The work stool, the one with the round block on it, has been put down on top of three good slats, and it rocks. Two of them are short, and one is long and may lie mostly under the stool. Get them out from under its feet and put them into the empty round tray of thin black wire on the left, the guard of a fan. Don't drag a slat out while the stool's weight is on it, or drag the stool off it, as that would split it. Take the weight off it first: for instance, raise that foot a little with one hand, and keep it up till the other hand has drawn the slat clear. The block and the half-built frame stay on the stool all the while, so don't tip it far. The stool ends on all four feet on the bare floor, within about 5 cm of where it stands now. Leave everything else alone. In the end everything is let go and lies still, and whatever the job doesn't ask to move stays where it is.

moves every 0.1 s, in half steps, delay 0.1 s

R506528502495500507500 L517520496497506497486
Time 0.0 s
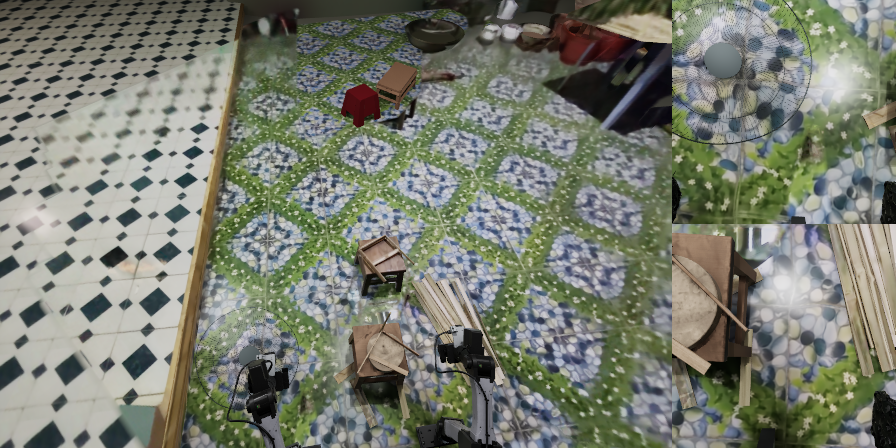C554 R618829336493589544599501514094 L443827310492587548599501515094

R511554504490502515500 L533540491496510494486
R512578507485502522500 L548556486493514491492
R511580511488500526500 L559550484499518491500
R506580517491496529500 L561542486504518491500
R499556519495494524500 L546524492505512491500
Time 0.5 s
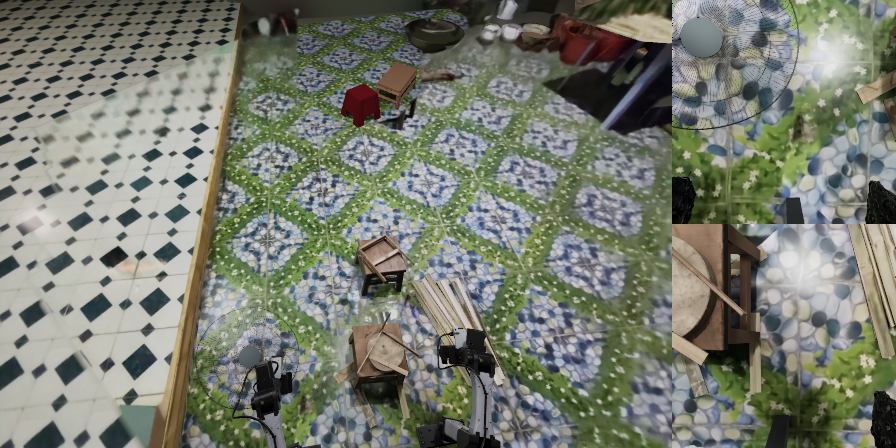C554 R622844335486593534599512508094 L451839307500592540600498506081

R499556519497494525500 L544526495504510491500
R499560519497496525500 L549534495504508489500
R503578514494496528500 L560550488500510487500
R501564513495498524500 L548534490502508488500
R500564517497496525500 L549530495502504488500
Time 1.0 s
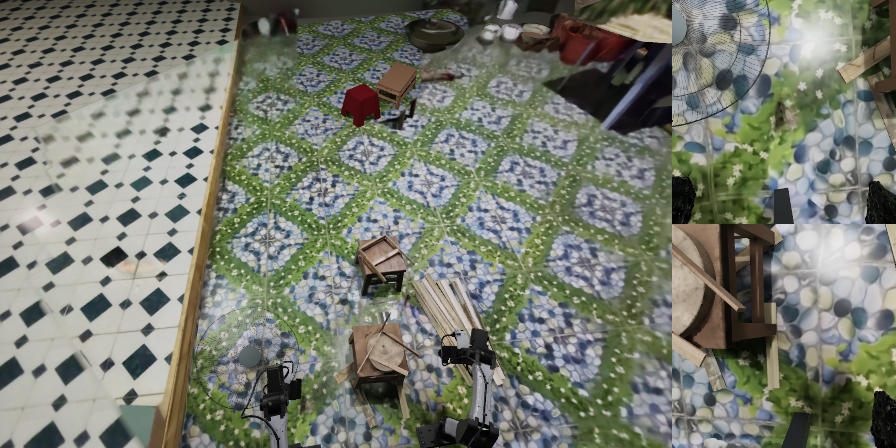C554 R625857336475593528597524505094 L458848304506593536600494499081

R500564517499496525500 L551536496502504488500
R504578517496498528500 L562550489500504489500
R502566511495498524500 L548536490500502489500
R500564513497498525500 L545534493502498490500
R500564513499498525500 L547536494502496490500
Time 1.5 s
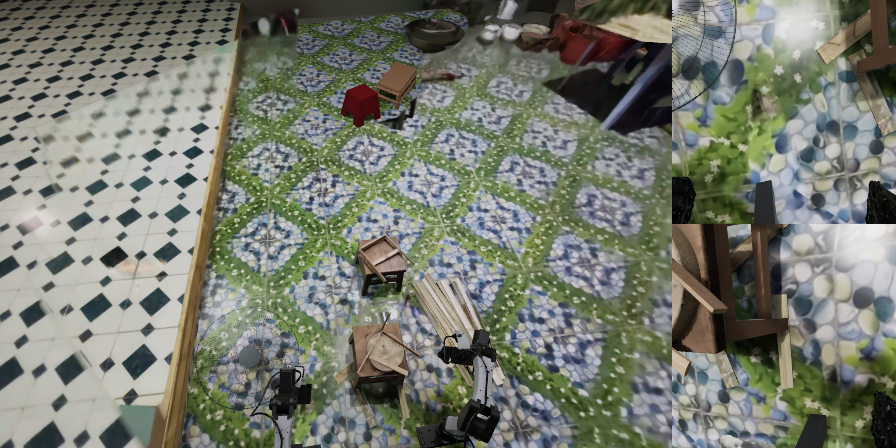C554 R628871338465591523593536502094 L468859302512594531599489494081

R502578511498500529500 L558550488500498489500
R499566508497500525500 L544536491499496491500
R498564510499500525500 L540536496500492494500
R498564512502500524500 L544538497500490494500
R500578511500500528500 L552552492496490492500
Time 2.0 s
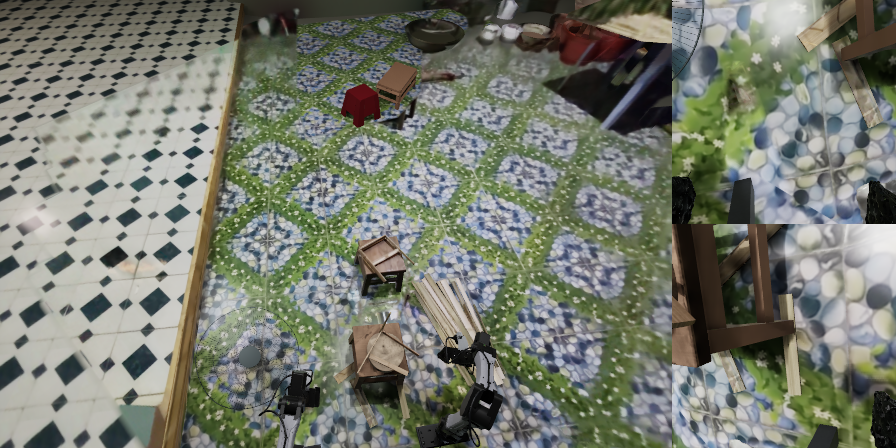C554 R631885340456587520589545499094 L478869299517595527598484493081

R496566505499500525500 L538538495498488495500
R488564508501498526500 L535538498500484496500
R481566510501498526500 L540544500499482497500
R475578510500498528500 L547560494494482498500
R475564504497498525500 L535548498494482500500
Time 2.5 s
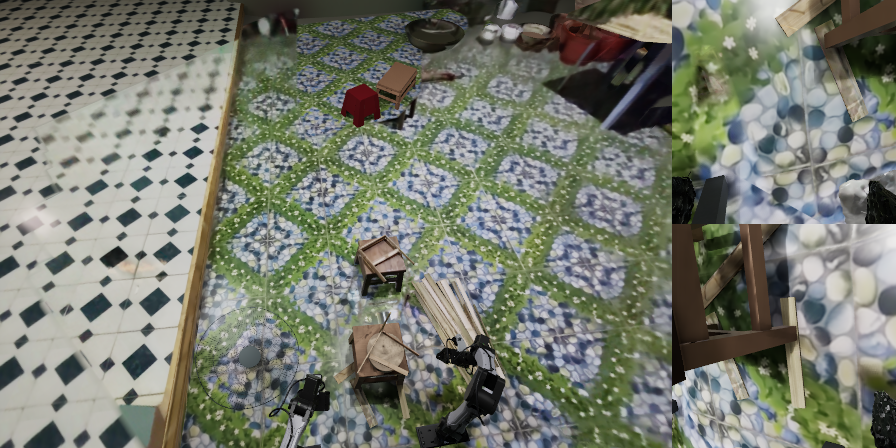C554 R632900342447583518584555497094 L488879296520595523598480496081

R468560505499496525500 L533546502496480500500
R460558509499494525500 L537548503498478499500
R451570511498494527500 L546560496496478500500
R454554508499494525500 L535550498496480500500
R446548514500492523500 L535548503496478500500
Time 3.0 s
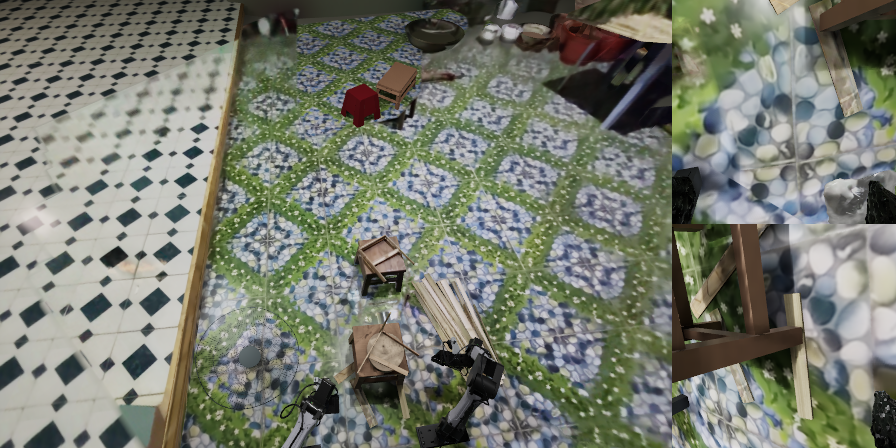C554 R628916342438577514578563495094 L497890293519597517598480503081

R440546518502490524500 L540550507498478499500
R433556520499488525500 L549562499496478500500
R441544516498490523500 L537550499497480501500
R439540515499490521500 L537548503499480502500
R434540516499490521500 L540550507499480502500
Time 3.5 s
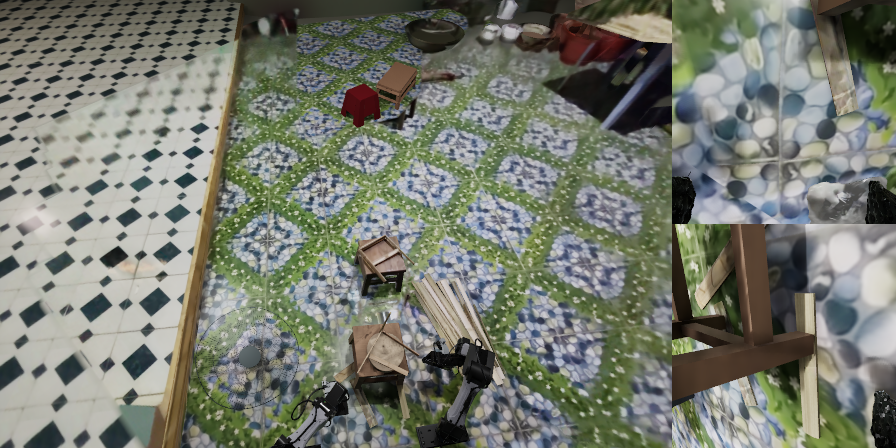C554 R620928344431572508572569499094 L505901291518597514597481512081

R423548516497490525500 L547562500497480503500
R431540508493492523500 L536550501497482503500
R441528504494494521500 L539548504499480502500
R451516505496498518500 L545550506501480503500
R451516505494498517500 L555562506499480502500
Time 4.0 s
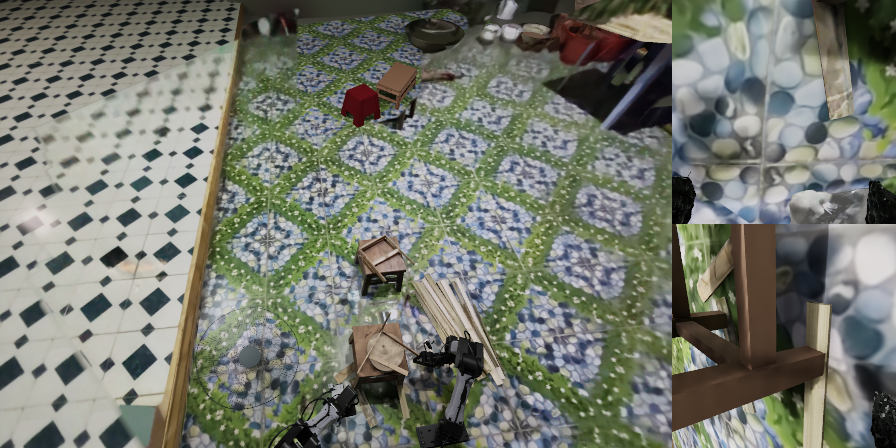C554 R610938347427568502568573506094 L513912289515598510597483520081

R458512499492498516500 L545540511502484501500
R455514496490498515500 L552536520505482498500
R455514494490498515500 L557540519504482500500
R450518496489496517500 L563558513499482502500
R457514495490498515500 L545544511501486503500
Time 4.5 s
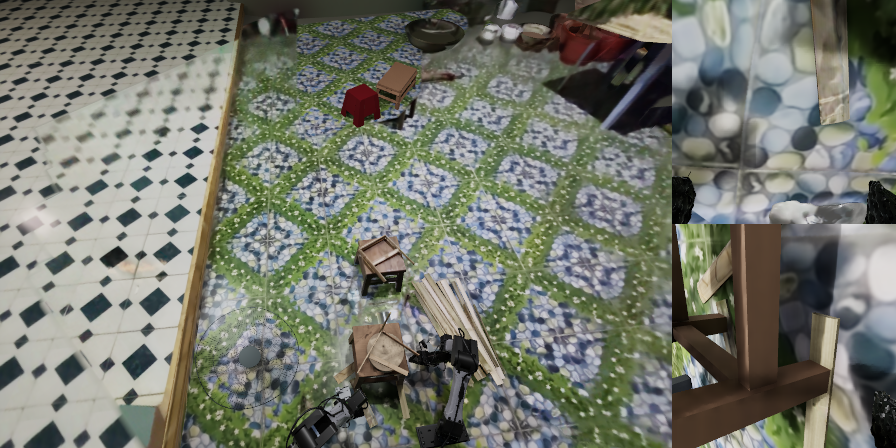C554 R605942348425567499566574508094 L522923288513599507595485527081

R459512491490498515500 L545542511501484503500
R461508485488500515500 L550546510501484503500
R458512486489498513500 L559562507499484504500
R463508486489500513500 L541548505499488504500
R464508487489500513500 L537548503498486506500
